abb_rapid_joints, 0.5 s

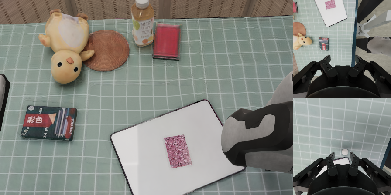R joints 12 10 -17 -153 8 163 27, 418 -295 51, 1 -1 -100, -99 -12 -1, 56. L joints 0 -41 1 -154 0 113 45, 327 255 310, 0 -1 -100, -100 -1 0, 85. Camera 103 -13 867, 50 0 -87, -1 -100 0
T_ROB_R: MoveAbsJ [11.9,9.8,-16.6,-152.8,7.5,162.8,27.0], vmax, fine, tool0;
T_ROB_R: g_MoveTo 55.9;
T_ROB_L: MoveAbsJ [0.1,-41.2,1.0,-154.2,-0.1,113.0,45.4], vmax, fine, tool0;
T_ROB_L: g_MoveTo 84.9;

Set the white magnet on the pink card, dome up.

T_ROB_R: MoveAbsJ [11.1,11.5,-15.8,-151.9,10.0,162.4,26.6], vmax, fine, tool0;
T_ROB_R: g_MoveTo 56.3;
